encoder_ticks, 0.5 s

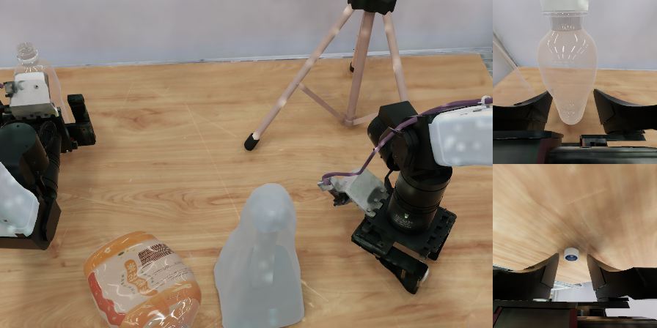R joints 13 103 58 -45 0 -38, 266 -269 15, -1 0 -100, 77 -64 0, 60. L joints -7 135 58 83 -10 1, 562 271 76, 99 7 8, 7 -100 -1, 87. Camera -121 1 707, 65 -5 -76, -7 -100 0
2191,3220,2711,1533,2045,1615,60,1967,3587,2706,2990,1929,2064,87

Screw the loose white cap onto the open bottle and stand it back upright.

2192,3220,2710,1536,2039,1618,60,1970,3587,2707,2998,1930,2064,88
